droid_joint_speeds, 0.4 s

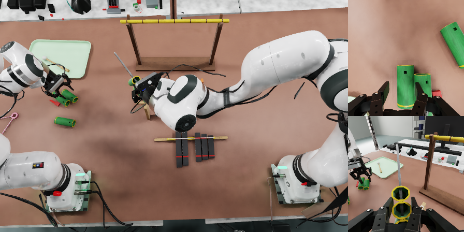R joints 22 31 51 -109 -112 137 114, 353 161 269, 70 50 -51, 57 -82 -2, 40. L joints 4 15 7 -139 -22 146 158, 445 593 44, -9 -21 -97, -78 62 -6, 55. Camera -90 16 1039, 36 1 -93, -3 -100 -2

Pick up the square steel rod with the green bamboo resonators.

[0.00, 0.00, 0.00, 0.00, 0.00, 0.00, 0.00, 1.00, 0.14, 0.05, -0.14, 0.01, 0.05, 0.05, -0.02, 0.39]
